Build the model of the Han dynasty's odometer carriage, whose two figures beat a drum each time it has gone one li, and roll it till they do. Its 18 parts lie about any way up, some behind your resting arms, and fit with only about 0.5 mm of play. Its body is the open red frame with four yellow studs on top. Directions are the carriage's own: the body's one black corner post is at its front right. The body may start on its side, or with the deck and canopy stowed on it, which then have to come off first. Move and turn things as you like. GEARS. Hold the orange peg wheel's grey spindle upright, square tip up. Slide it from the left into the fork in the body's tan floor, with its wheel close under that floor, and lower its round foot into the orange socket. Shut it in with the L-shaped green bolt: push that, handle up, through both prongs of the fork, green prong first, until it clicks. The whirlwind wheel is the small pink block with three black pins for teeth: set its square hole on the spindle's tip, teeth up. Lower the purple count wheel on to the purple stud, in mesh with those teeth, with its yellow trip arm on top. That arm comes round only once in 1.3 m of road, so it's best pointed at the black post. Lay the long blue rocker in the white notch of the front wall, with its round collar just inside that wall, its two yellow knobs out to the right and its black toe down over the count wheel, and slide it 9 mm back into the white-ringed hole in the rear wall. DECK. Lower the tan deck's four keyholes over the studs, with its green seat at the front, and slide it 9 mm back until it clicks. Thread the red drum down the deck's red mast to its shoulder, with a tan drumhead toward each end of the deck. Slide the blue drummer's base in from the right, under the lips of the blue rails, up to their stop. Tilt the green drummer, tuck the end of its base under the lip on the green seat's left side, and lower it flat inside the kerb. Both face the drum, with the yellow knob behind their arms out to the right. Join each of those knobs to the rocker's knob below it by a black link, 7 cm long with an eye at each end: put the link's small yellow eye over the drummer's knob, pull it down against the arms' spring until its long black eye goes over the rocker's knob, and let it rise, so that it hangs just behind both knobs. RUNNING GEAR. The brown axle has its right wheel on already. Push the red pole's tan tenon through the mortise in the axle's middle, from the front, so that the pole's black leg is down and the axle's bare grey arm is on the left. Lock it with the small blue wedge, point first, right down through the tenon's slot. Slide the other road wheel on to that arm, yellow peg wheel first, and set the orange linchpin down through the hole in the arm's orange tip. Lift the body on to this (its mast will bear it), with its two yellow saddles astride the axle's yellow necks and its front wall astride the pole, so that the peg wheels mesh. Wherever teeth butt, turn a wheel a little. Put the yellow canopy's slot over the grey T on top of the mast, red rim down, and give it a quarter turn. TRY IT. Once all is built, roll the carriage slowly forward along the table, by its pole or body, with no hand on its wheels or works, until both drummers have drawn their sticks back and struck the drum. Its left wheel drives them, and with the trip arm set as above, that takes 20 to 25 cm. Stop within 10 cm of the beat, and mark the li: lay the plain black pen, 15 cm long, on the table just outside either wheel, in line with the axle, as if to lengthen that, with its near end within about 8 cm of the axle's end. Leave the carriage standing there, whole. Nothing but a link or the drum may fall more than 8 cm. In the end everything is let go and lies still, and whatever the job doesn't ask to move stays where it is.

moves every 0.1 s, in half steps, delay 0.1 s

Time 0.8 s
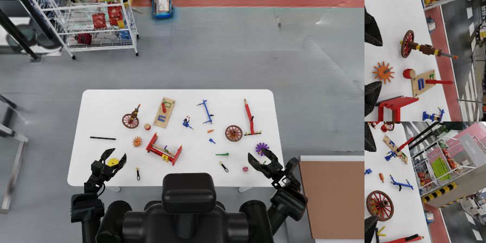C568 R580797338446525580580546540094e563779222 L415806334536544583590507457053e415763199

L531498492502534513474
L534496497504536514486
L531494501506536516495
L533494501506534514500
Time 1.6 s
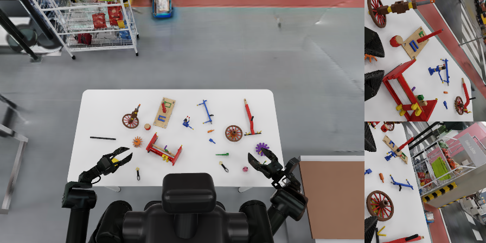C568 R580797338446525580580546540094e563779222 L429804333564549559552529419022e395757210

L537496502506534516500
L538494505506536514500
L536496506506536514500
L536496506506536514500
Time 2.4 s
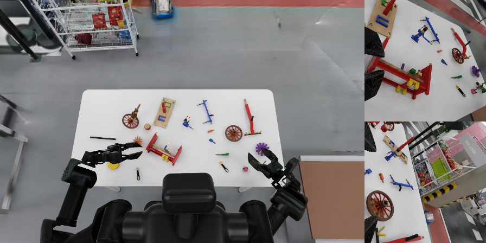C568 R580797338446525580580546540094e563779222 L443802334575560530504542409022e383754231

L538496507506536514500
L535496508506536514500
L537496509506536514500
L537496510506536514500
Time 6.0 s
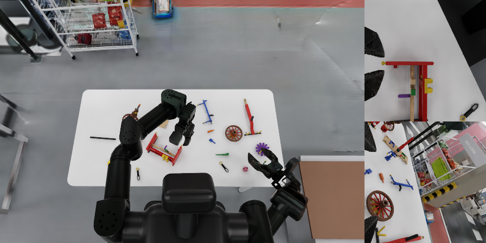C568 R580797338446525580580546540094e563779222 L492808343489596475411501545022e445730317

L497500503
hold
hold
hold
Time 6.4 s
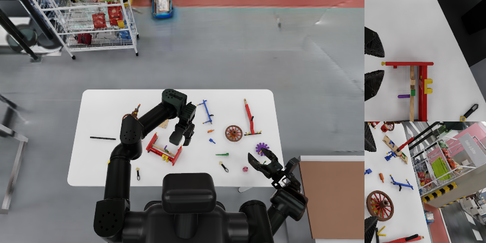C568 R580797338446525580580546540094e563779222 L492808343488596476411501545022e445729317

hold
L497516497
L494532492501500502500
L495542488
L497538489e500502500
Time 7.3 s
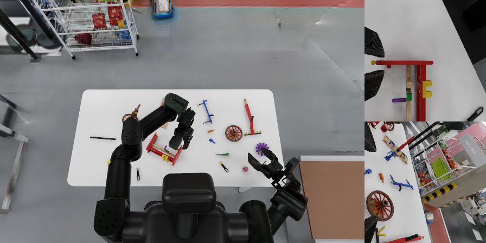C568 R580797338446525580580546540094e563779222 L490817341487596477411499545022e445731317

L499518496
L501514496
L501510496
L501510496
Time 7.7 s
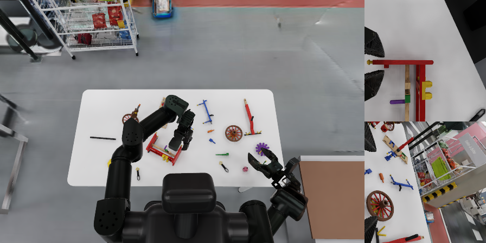C568 R580797338446525580580546540094e563779222 L490820341487596477411499545022e445733316

L499512496
L501510496
L501504498499500498478
L500500500499500498478
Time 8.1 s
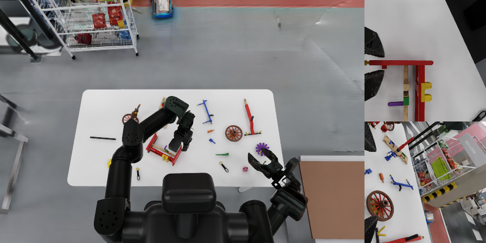C568 R580797338446525580580546540094e563779222 L490822340487596476411499545015e446734316

L500500500500498500485
L500500500500498500493
L500500500500500500493
L500500500500500500493
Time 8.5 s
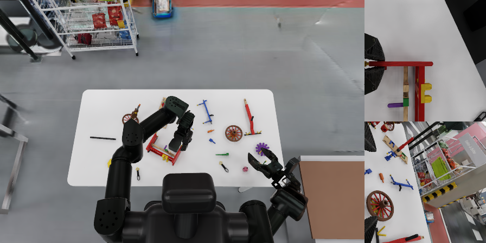C568 R580797338446525580580546540094e563779222 L490822340488596476411500545008e445734316

hold
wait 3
L500496500
L500490500
L499480502
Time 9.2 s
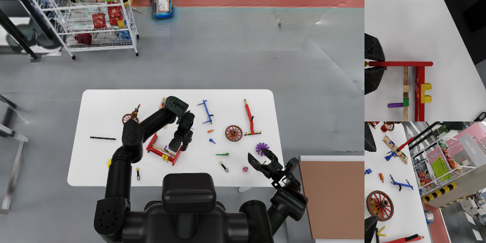C568 R580797338446525580580546540094e563779222 L490822339488596476411500545008e445734316

L499474504
L499460502503504497493
L500448500504506493493
L502438499506514481493
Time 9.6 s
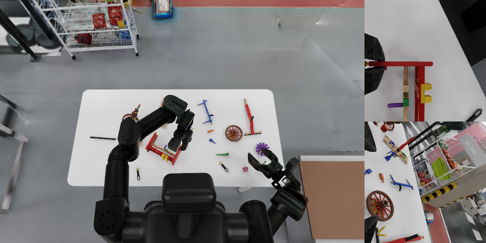C568 R580797338446525580580546540094e563779222 L490816339489597477411501546008e440731317

L506434493508520473493
L507436491509522469493
L510440488509524467493
L508448486509524467493
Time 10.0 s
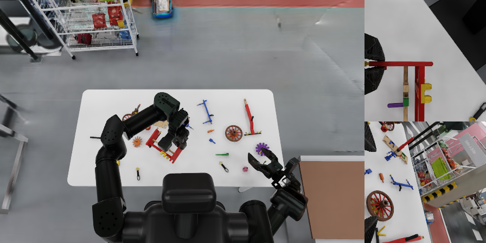C568 R580797338446525580580546540094e563779222 L490804338503598482420513558008e428728316

L509452484509524469493e448502485
L511458484509524469493e455510483
L510460486509524467493
L509466484509522467493
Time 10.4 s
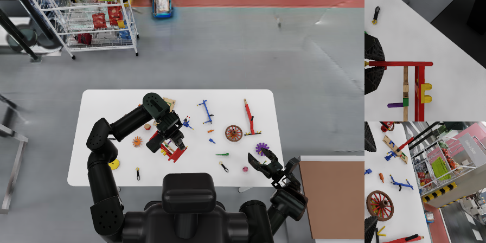C568 R580797338446525580580546540094e563779222 L491796335522597486435525572008e417729313

L509468482507522467493
L509470484509522467493
L506470485511524468493
L505474483512526466493e439516460
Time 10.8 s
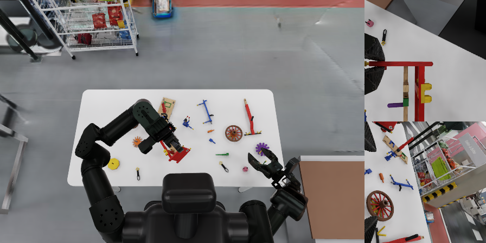C568 R580797338446525580580546540094e563779222 L493791331542590487455533583008e407732307

L506480479512526466493e439522451
L508484479512528464493
L507488475512528466493
L504498472511528468493e433488445
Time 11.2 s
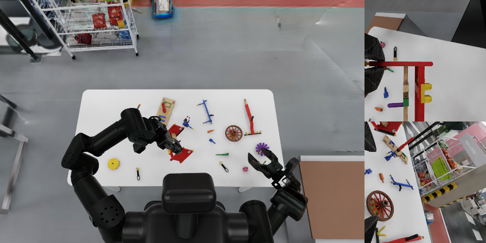C568 R580797338446525580580546540094e563779222 L494789329557581485475535590008e397734299

L502506471509526469493e446492449
L501512475506524471493
L503514476506522471493
L505518476506522471493
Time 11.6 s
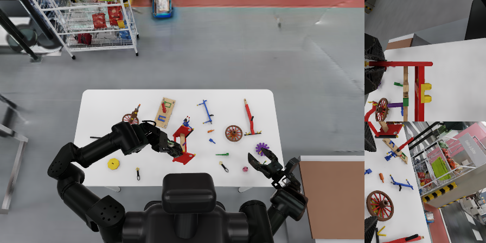C568 R580797338446525580580546540094e563779222 L495789324572565478503530595008e386735288

L502522480508522471493
L501526482508522471493
L501530482506522471493
L503536482506522471493
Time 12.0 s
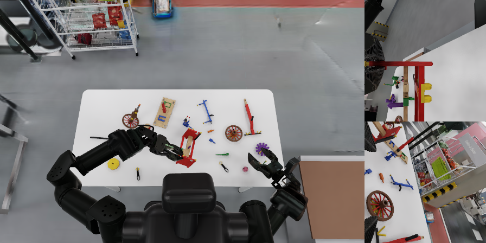C568 R580797338446525580580546540094e563779222 L496794321580551469524520595008e385740283

L505538483506522471493
L505542483506522471493
L502546486506522471493
L501548490505518474493
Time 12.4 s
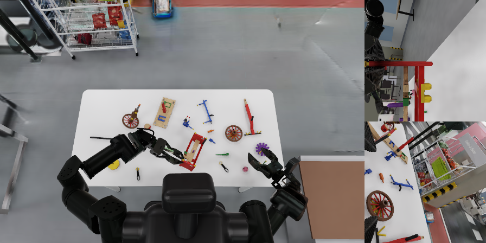C568 R580797338446525580580546540094e563779222 L496801317583537459541509591008e389748282

L502546494505516476493
L503540497504510485493
L504538501502504492493
L501524502
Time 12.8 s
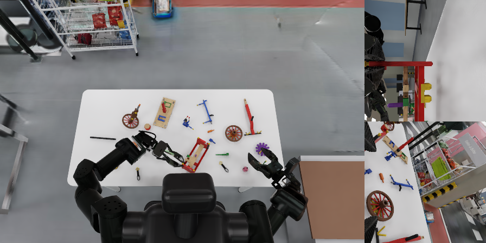C568 R580797338446525580580546540094e563779222 L496811315583528451551500586008e399758283

L504512501
L502506501
L502506501e503494511
L504506501e502492513
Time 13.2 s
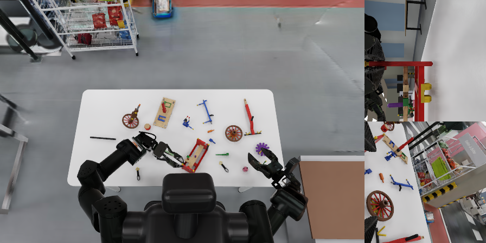C568 R580797338446525580580546540094e563779222 L496814315583527451551500586008e401759284

L503504503
L503502503
L501504502
L501502502
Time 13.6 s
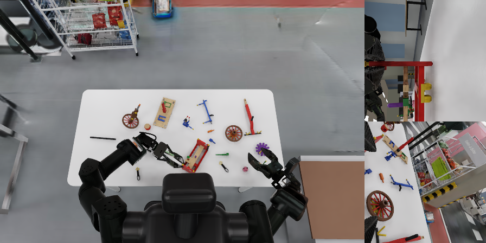C568 R580797338446525580580546540094e563779222 L497815315583527451551500586008e402759285

hold
L501502502500498500514
L501502502500498500511
L502502501499500502509
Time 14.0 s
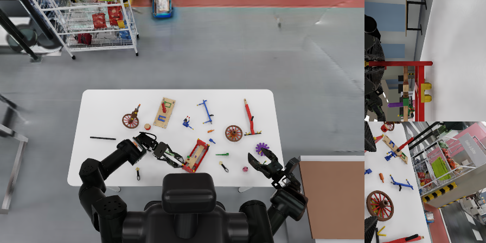C568 R580797338446525580580546540094e563779222 L497815316583527451551499586015e402759285

hold
hold
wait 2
L493498504
L485496508
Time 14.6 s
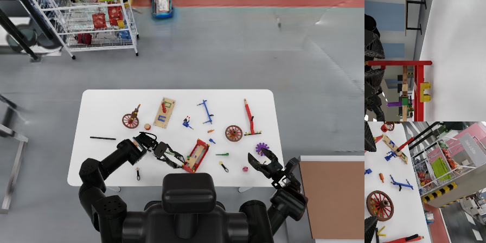C568 R580797338446525580580546540094e563779222 L497815315583527451551500586018e402759285

L477492516
L472490519e490482512
L479494517e492482512
L480500511
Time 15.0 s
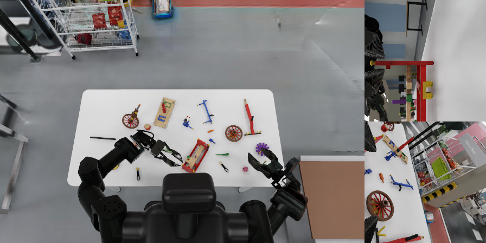C568 R580797338446525580580546540094e563779222 L492813318583527451551500586018e401757286

L483498508
L483496510
L485496510
L487494511
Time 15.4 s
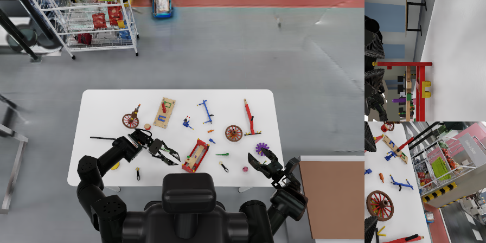C568 R580797338446525580580546540094e563779222 L490813319582527450552500586018e401756287

L485494510e495484511
L487496511e496484513
L490502505
L498502501
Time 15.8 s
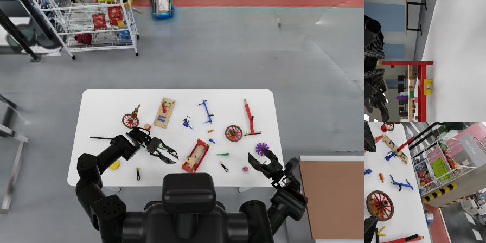C568 R580797338446525580580546540094e563779222 L488812321583527451551500586018e400754289

hold
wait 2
L494496505
L490494505
L483490510
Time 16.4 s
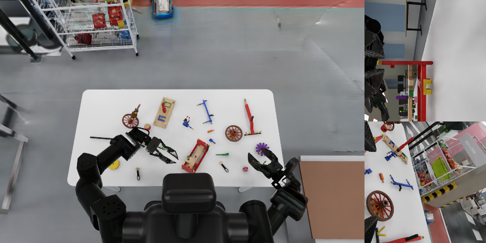C568 R580797338446525580580546540094e563779222 L487812321583527451551500586018e400753289

L480486513
L474482518
L470480518
L464478523e488476511
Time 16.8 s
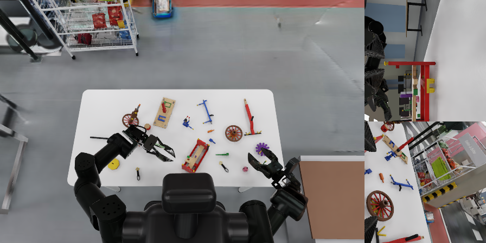C568 R580797338446525580580546540094e563779222 L482808324583527450551500586018e398751290

L460474524e490472514
L451476525498494506500
L446476528495488509500
L442478529493480517500
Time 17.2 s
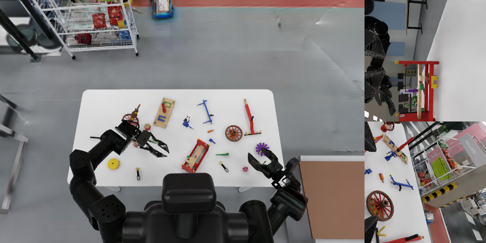C568 R580797338446525580580546540094e563779222 L473803329584529454547503588018e393745289

L444482530492476521500
L443486523490474522500
L451490519490474522500
L451492517489474524500e456444471
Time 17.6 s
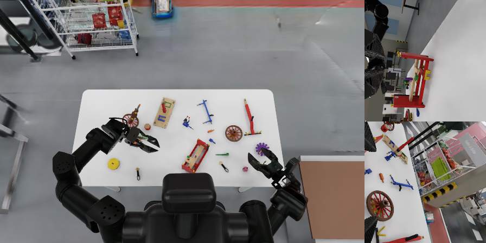C568 R580797338446525580580546540094e563779222 L463801335586538467530514594018e384737285

L453494518489474524500e463448471
L454496516489474524500
L456498514490474522500
L458498515490474522500
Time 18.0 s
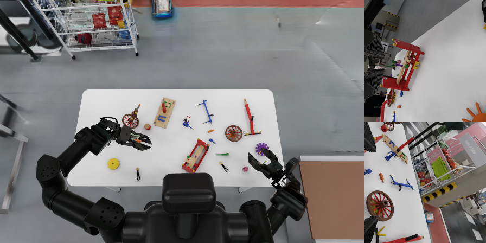C568 R580797338446525580580546540094e563779222 L452800339584552482505526596018e376726278

L458500515490474522500
L460500516491474523500
L460502516491474523500
L462500516490474522500
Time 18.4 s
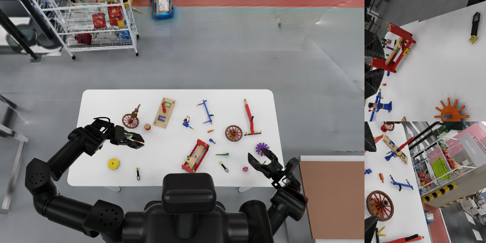C568 R580797338446525580580546540094e563779222 L444802342577563492484532593018e373721273

L462502516490472522500
L462502516490472522500
L463504514490474522500
L465504515491474523500
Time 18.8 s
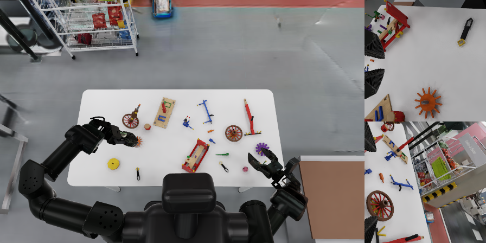C568 R580797338446525580580546540094e563779222 L436803345567575501460535585018e371718271

L465506515491474523500
L466508515490474522500
L468512516490474522500
L472514517490474522500
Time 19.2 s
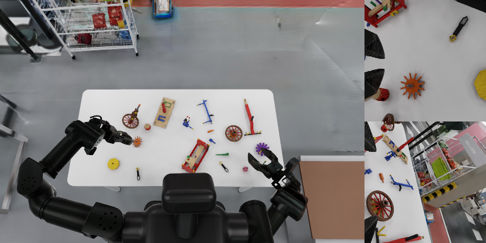C568 R580797338446525580580546540094e563779222 L427806348551586507436532570018e372716273

L473516515490474522500
L487508511494484513500
L491510510495488511500
L489516509494486513500
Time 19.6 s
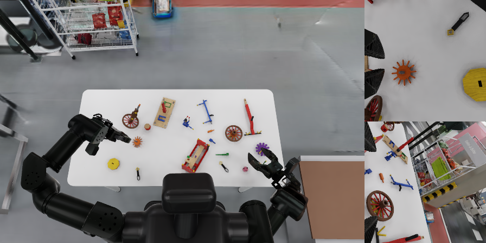C568 R580797338446525580580546540094e563779222 L422809350538592509423527558018e374717278

L493516509495488511500
L495516503496492505500
L499516502499496504500
L501516502499496504500
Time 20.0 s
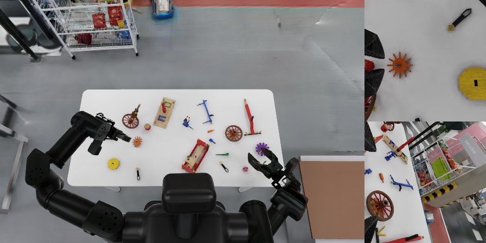C568 R580797338446525580580546540094e563779222 L421812351533594509418523553018e376718281

L506514502
L502514501498498501500
L500510500
L502504501
